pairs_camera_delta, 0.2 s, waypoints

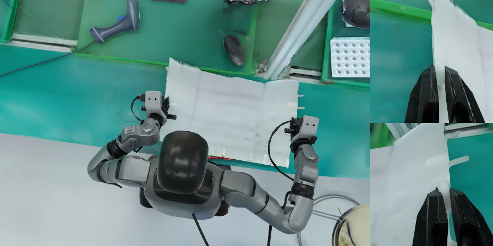R 351 -8 1462, -2 -67 74, 98 15 16, 8. L -62 -78 1477, 25 -64 73, 96 7 -27, 9. Camera 1529, 0 -15 -99

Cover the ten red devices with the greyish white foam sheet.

R: position x=+8 y=+1 z=+8 rotation rx=-0.2 ry=+1.6 rz=+0.8 grip=-8 | L: position x=+4 y=+10 z=+8 rotation rx=-0.3 ry=-2.4 rz=+1.4 grip=-9
